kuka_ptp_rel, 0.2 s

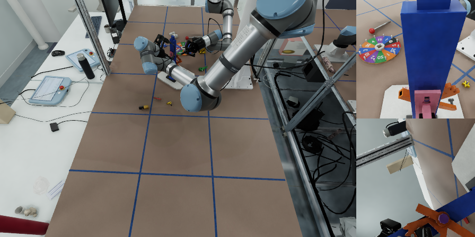R joints 4 -63 87 -3 36 136, 392 -36 186, 84 50 -19, -37 28 -88, 0. L joints -49 -136 -71 -133 -163 48, 483 67 215, -44 -55 -71, -78 63 0, 11. Camera 383 1114 1006, 2 -57 -82, -100 -4 0

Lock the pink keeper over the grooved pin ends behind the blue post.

R: GRIP(0.0)
L: PTP_REL {A1 0.01, A2 0.01, A3 -0.07, A4 0.06, A5 0.01, A6 -0.01}
L: GRIP(0.0)
